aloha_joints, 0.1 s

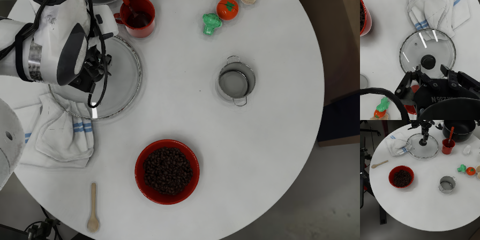R joints 6 39 1 -97 0 130 12, 645 89 91, -11 2 -99, 9 100 1, 64. Camera 478 -192 979, 12 3 -99, 30 -95 1
[0.106, 0.689, 0.020, -1.688, -0.004, 2.277, 0.217, 0.76]

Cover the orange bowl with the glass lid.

[0.106, 0.714, 0.019, -1.689, -0.005, 2.315, 0.217, 0.76]
